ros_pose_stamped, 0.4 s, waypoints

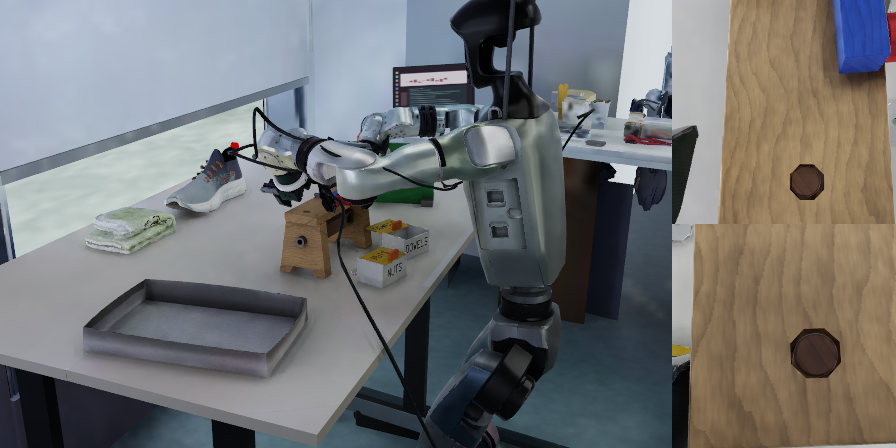R 327 -56 89, 3 64 -76, 100 -3 2, 73. L 328 100 123, -1 -64 -77, -100 0 1, 85. Camera -339 1240 549, 45 -83 -33, -88 -47 0
right_pose: {position: {x: 0.3268, y: -0.0561, z: 0.0890}, orientation: {x: -0.671, y: -0.657, z: -0.251, w: 0.234}}
right_gripper: {position: 0.0732}
left_pose: {position: {x: 0.3281, y: 0.1002, z: 0.1227}, orientation: {x: 0.667, y: -0.662, z: 0.237, w: 0.245}}
left_gripper: {position: 0.0847}

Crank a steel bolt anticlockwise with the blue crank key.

right_pose: {position: {x: 0.3261, y: -0.0553, z: 0.0852}, orientation: {x: -0.675, y: -0.651, z: -0.251, w: 0.239}}
right_gripper: {position: 0.0326}
left_pose: {position: {x: 0.3275, y: 0.0958, z: 0.1106}, orientation: {x: 0.668, y: -0.663, z: 0.235, w: 0.242}}
left_gripper: {position: 0.0858}
